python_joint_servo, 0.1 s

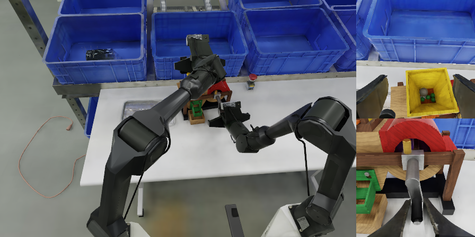R joints 38 110 -38 40 -53 -15, 406 -112 80, 94 11 -34, 11 -99 0, 12. L joints -47 117 -113 48 55 -62, 473 -2 275, 85 1 -53, 1 -100 -1, 72. Camera -137 126 733, 62 -7 -78, -11 -99 0
right.servo_j([0.657, 1.916, -0.665, 0.695, -0.928, -0.260])
right.gripper.move(0.012)
left.servo_j([-0.824, 2.035, -1.967, 0.836, 0.958, -1.089])
left.gripper.move(0.072)

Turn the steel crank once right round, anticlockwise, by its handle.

pass
